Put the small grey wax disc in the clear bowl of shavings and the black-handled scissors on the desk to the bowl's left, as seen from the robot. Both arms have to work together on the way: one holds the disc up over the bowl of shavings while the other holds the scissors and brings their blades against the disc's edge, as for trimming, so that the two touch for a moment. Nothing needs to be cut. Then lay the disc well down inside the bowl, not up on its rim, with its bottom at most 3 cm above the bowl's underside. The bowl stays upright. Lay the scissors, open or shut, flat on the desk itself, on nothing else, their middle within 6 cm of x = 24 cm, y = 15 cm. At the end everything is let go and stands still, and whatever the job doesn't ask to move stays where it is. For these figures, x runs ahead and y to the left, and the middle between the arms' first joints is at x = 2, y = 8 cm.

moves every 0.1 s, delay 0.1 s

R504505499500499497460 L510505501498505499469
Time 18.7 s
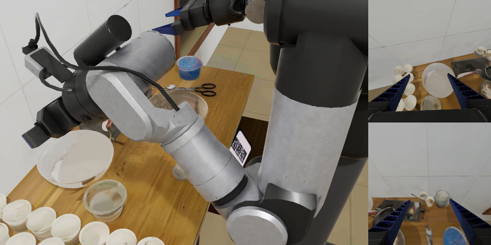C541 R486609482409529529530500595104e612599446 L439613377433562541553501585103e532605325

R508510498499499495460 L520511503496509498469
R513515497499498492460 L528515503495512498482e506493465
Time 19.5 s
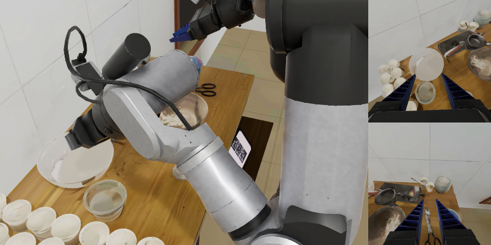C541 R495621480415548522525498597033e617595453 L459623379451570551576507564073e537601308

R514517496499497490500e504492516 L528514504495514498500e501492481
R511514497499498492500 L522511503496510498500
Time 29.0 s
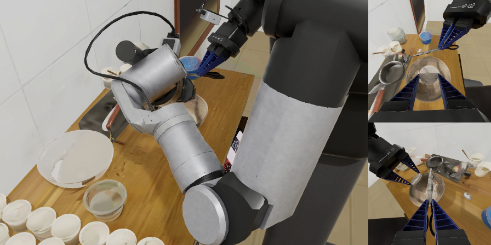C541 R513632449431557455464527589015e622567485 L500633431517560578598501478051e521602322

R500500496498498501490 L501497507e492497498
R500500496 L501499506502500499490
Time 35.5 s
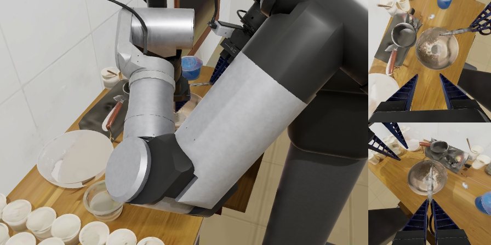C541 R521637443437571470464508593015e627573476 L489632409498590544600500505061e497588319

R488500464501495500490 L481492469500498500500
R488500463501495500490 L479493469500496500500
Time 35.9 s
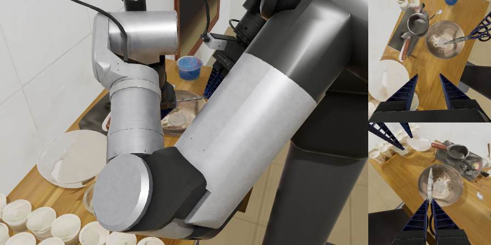C541 R517638430439572467459506591015e621584471 L483629399497589545600499508061e497583309

R489500465501494500490 L477496471500495501500
R489501464501494500490 L477497472500495501500
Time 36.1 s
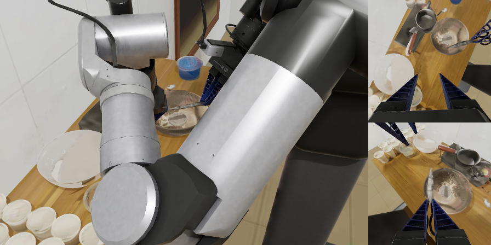C541 R515638421441573465454505589015e615590467 L477627392495589546599500511061e498581303

R488501465501495500490 L478498474500495500500
R490502464501495499490 L477499475499494500500
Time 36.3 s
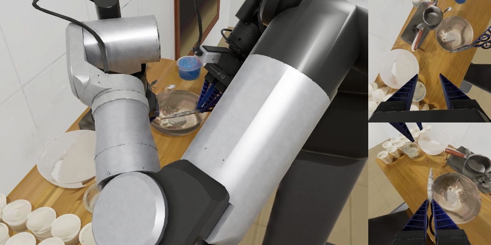C541 R513638416442573464451504587015e611593464 L474626389494588546599500513061e499579299

R489502464502494500490 L477500476499494500500
R490502465502494500490 L478500477500494500500
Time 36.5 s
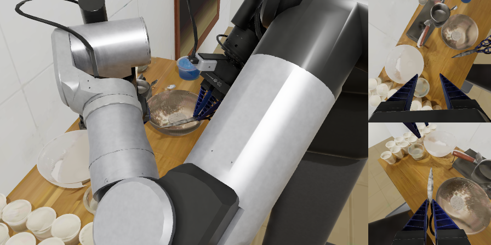C541 R511639409444574463448503586015e606597460 L470626384492588546599500517061e500577296

R490508467501495500490 L479501478499494500500
R490514468501495500490 L481501479499494500500
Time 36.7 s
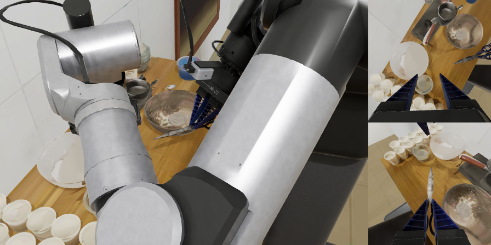C541 R508640402445574462445502584015e601600456 L465625380490588546598500521061e500576294

R491516471502495499490 L482501481500495500500
R491520475501497500490 L483501481499496500500
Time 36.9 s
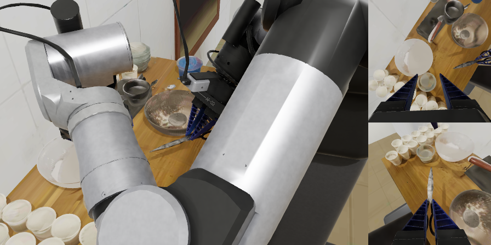C541 R506643396447575461442502582015e597602453 L462625377488588546597500524061e501575292

R491526478501497500490 L484501482499495499500
R494528480 L485501484499496499500
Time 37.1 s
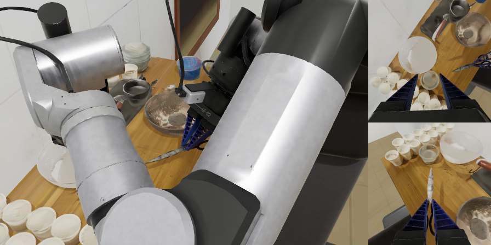C541 R504649390448575460440501580015e594603449 L458625374487588545596500528061e502574291

R494524485 L485501483499496500500
R496523489501498500490e489500502 L484500482500495500500
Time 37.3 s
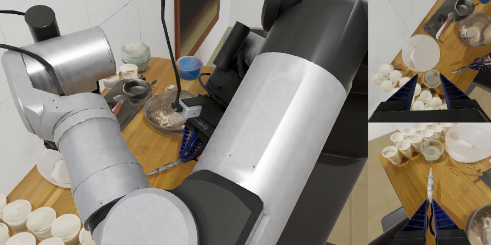C541 R503654387448575460440501580015e593604447 L455625371486588545595500530061e502573290

R498520494e490499507 L486501484500496500500
R499518498 L487501485499496500500
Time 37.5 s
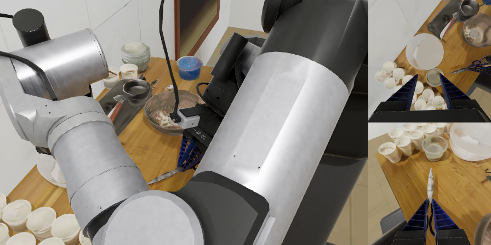C541 R502657386448575460439501579015e592604448 L453624369485588545595500532061e502572289

R500514499 L491501488499497500500
R500509500 L493501490
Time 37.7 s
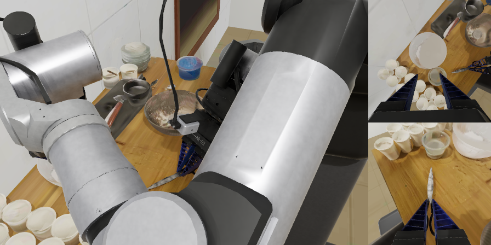C541 R502661385448576460439500579015e591604448 L451624367484588545594500534061e502572289

R500503499500500500518 L496501494
R501501499500500500518e496499504 L497501495
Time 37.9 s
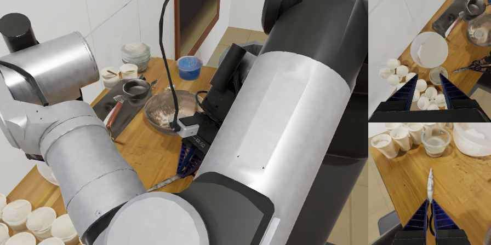C541 R502662386448576460439500579017e591604448 L450624366484588545594500534061e503572288

R501501499500500500514e496499505 L498501496
L499501496
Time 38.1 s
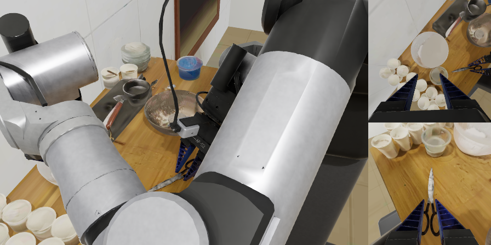C541 R502662385448576460439501579032e590603449 L450624366484588545594500534061e503572288

L499501496
L499501496
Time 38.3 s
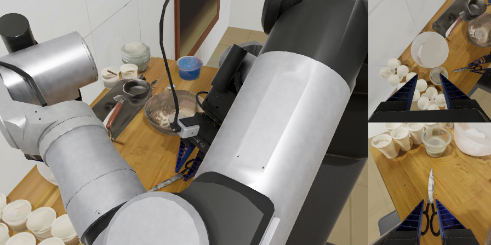C541 R502662385448576460439500579032e590603449 L450624366484588545594500534061e503572288

L499502496
L499501496
L499501497
R500487501 L499501498
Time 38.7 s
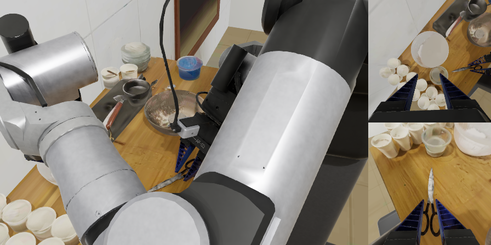C541 R502662385448576460439500579032e590603450 L450624366484588545594500534061e503572288

R500475501 L499501498
R499467502 L499501498
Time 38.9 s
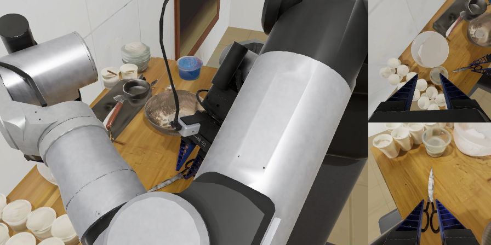C541 R503659386449576460439500579032e590603450 L450624366484588545594500534061e503572288

R500469504 L499501498
R499474504 L499501497
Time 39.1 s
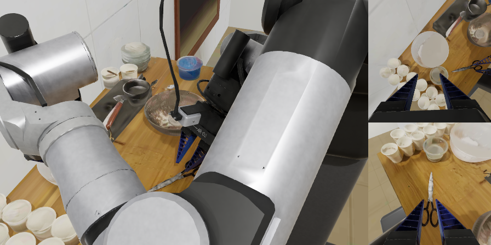C541 R503653386449576460439500579032e589603451 L450624366484588545594500535061e503572288

R499479503e492498508 L499501498
R500486503e493498508
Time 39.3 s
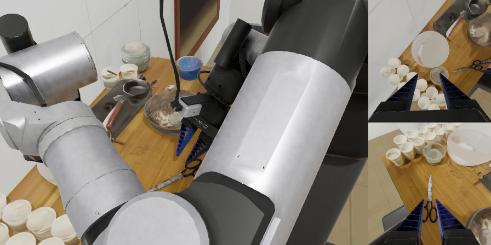C541 R503647387448576460439501579032e588603452 L450624365484588544594500535061e503572288

R501489502
R502490501
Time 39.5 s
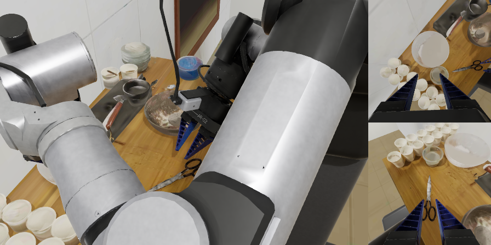C541 R503646388448576460439500579032e587603453 L450624365484588544594500535061e503572288

R500490502
R500491502
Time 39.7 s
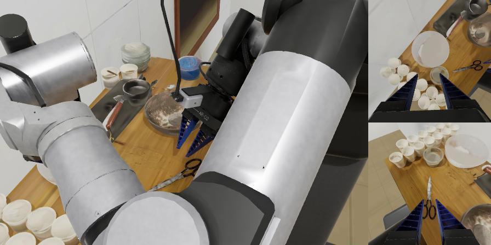C541 R503644388449576460439500579032e587602453 L449624365484588544594500535061e503572288

R500493502
R500493502
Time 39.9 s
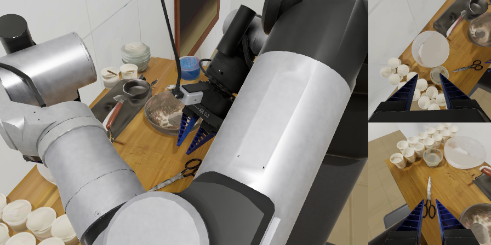C541 R503642388448576460439500579032e587602454 L449625365484588544594500535061e503572288

R500493502e494498506
R500493502e494498507
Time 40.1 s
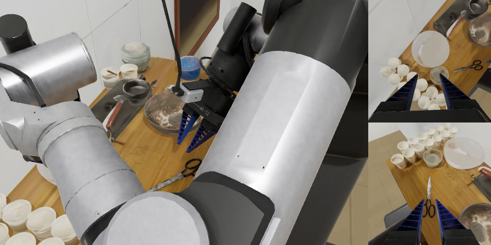C541 R503641388448576460439500579032e586602454 L449625365484588544594500535061e503571288

R501495500
R501498500
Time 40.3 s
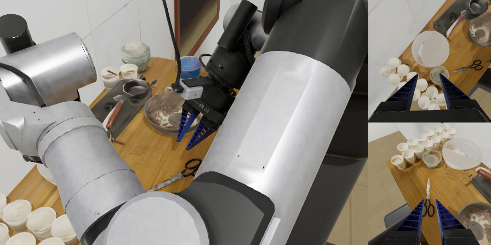C541 R503640389448576460439500579032e585602456 L449625365484588544594500535061e503571288

hold
hold
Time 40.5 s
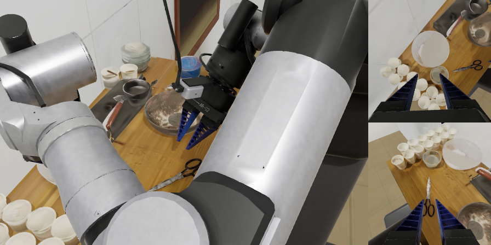C541 R503640389448576460439500579032e585602456 L449625365484588544594500535061e503571288

hold
hold
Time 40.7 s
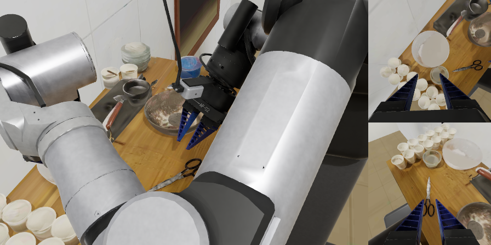C541 R503640389448576460439500579032e585602456 L449625365484588544594500535061e503571288

hold
hold
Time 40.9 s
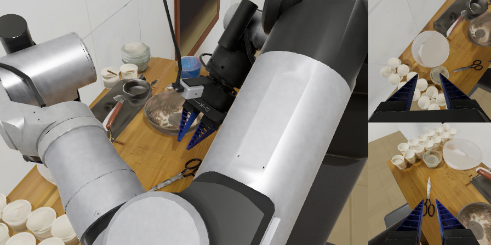C541 R503640389448576460439500579032e585602456 L449625365484588544594500535061e503571288

hold
hold
